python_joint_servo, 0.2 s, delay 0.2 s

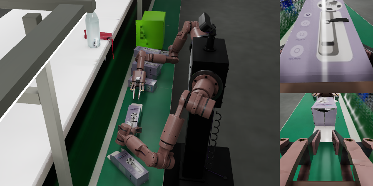R joints -78 72 90 -92 81 83 -71, 366 -113 102, 1 83 -55, 100 0 0, 25. L joints -102 -65 130 -93 -94 42 75, 362 113 47, -2 -90 -44, -100 2 -1, 78. Camera 114 1551 1291, 11 -82 -56, -99 -14 0
right.servo_j([-1.365, 1.255, 1.565, -1.614, 1.416, 1.442, -1.243])
right.gripper.move(0.025)
left.servo_j([-1.782, -1.134, 2.268, -1.630, -1.638, 0.727, 1.305])
left.gripper.move(0.078)

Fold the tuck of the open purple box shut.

right.servo_j([-1.386, 1.235, 1.598, -1.620, 1.470, 1.455, -1.264])
right.gripper.move(0.024)
left.servo_j([-1.761, -1.152, 2.224, -1.614, -1.687, 0.751, 1.359])
left.gripper.move(0.074)
